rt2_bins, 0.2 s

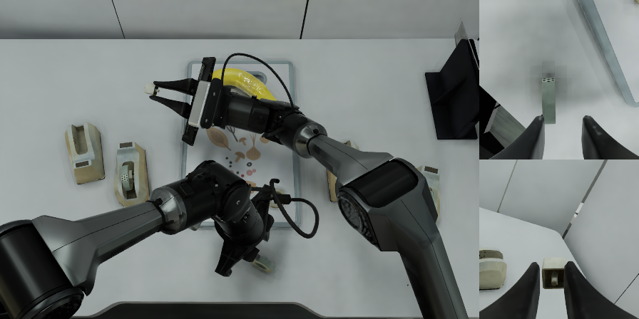R 457 147 154, 28 96 -1, 87 -25 43, 17. L 207 -23 79, -9 -26 -96, 88 -48 5, 27. Camera 5 1 875, 41 1 -91, 1 -100 0

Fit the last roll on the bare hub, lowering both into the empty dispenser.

0 128 128 128 128 128 128 255 129 128 128 127 128 128 186
